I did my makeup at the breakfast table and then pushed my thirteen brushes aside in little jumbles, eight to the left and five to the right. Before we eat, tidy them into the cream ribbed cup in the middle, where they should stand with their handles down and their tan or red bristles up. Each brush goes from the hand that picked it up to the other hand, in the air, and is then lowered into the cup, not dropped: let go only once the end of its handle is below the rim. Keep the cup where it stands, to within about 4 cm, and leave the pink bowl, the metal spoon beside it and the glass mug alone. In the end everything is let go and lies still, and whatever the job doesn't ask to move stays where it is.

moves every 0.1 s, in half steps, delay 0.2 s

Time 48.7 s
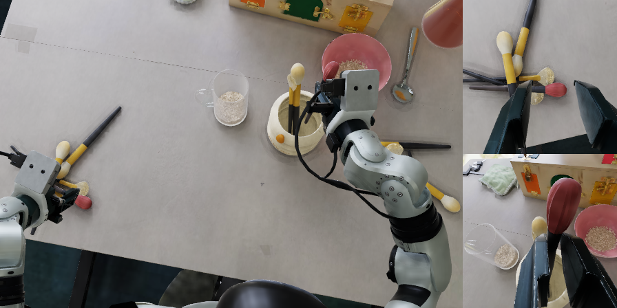C575 R532677327480547586598518513010e564672255 L423706292522581554593500462039e423666228

R502496501 L450506483507490504500
L458506485505492505500
L465506487504492505500
L472504487501494504500
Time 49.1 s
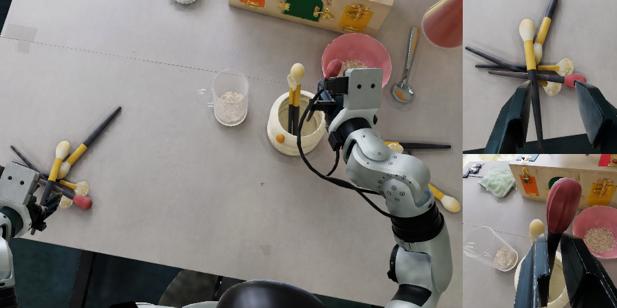C575 R532676328481547586598518512010e564672256 L416707290518578560595502468039e424668225

L473506487501494504500
L475506486501496504500
L477506486501496504500
L477504486499496504500
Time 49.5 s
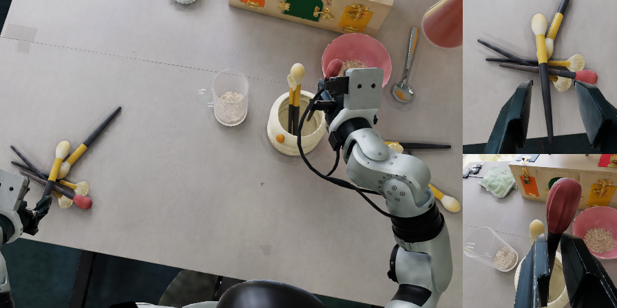C575 R532676328481546586598518512010e564672256 L413708289516576563596503471039e424669224

L478504487499494502500
L482504488
L489504491
L493502491
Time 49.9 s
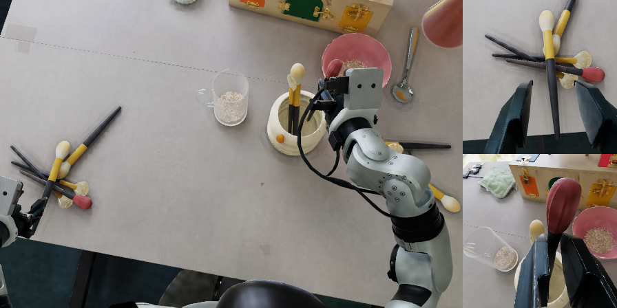C575 R532676328481546586598518512010e564672256 L410708288515575564596504474039e425669223

L494502493
L494502493
L493502491
L494502493
L497500497
hold
